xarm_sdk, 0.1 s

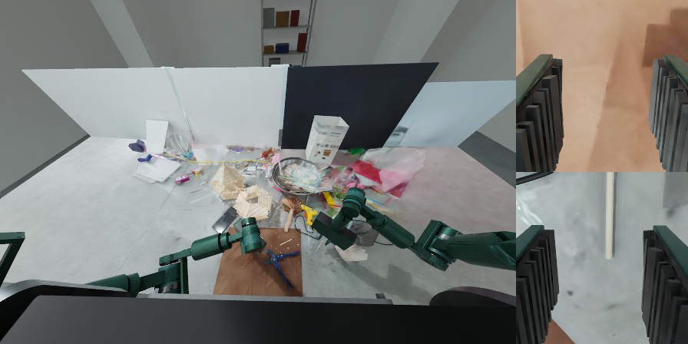R 290 -278 100, 0 0 -100, -67 -74 0, 28. L 278 77 83, 7 8 -99, -66 -75 -10, 29. Base. Camera 59 0 844, 67 5 -74, 2 -100 -4
right.set_servo_cartesian([290.0, -278.5, 100.0, -179.9, 0.1, -42.0])
right.set_gripper_position(299)
left.set_servo_cartesian([277.6, 76.6, 83.3, -174.0, -0.2, -41.4])
left.set_gripper_position(312)
base.move(0.0, 0.0, 0.0)

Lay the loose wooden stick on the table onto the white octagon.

right.set_servo_cartesian([289.9, -278.6, 100.1, -179.9, 0.1, -42.0])
right.set_gripper_position(303)
left.set_servo_cartesian([277.6, 76.7, 83.1, -174.0, -0.2, -41.4])
left.set_gripper_position(316)
base.move(0.0, -2.5, 0.0)
